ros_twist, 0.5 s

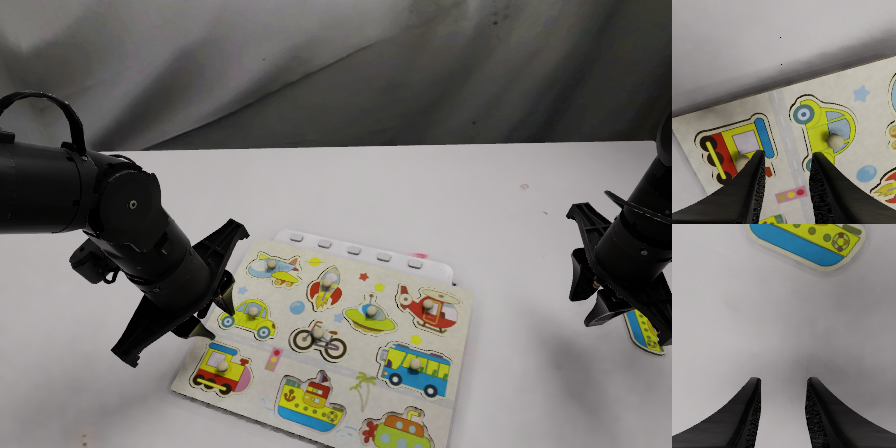R 325 -305 61, 9 6 -99, -98 -19 -10, 26. L 307 111 69, 21 -15 -97, 78 -57 25, 25. Camera 6 -37 477, 74 3 -67, 1 -100 -3

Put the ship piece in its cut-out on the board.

right_twist: {linear: {x: 0.015, y: -0.114, z: -0.011}, angular: {x: -0.04, y: 0.09, z: -0.04}}
right_gripper: {position: 0.026}
left_twist: {linear: {x: 0.024, y: 0.005, z: -0.012}, angular: {x: -0.08, y: 0.02, z: 0.10}}
left_gripper: {position: 0.026}
